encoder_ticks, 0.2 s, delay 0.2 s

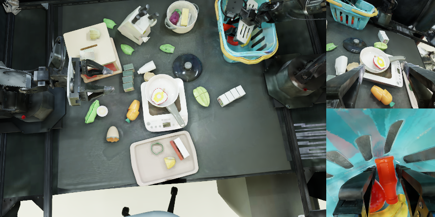R joints -56 -5 61 77 9 -108, 237 -264 20, 34 43 -84, 90 -40 16, 31. L joints -1 -40 76 -7 -24 -17, 5 163 187, 2 -98 -21, -92 -10 38, 60. Camera -219 24 783, 21 -1 -98, -9 -100 -1
1408,1987,2741,2920,2150,825,31,2036,1591,2918,1972,1770,1855,60

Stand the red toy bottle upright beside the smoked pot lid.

1403,1983,2743,2908,2157,826,0,2036,1591,2918,1972,1770,1855,60
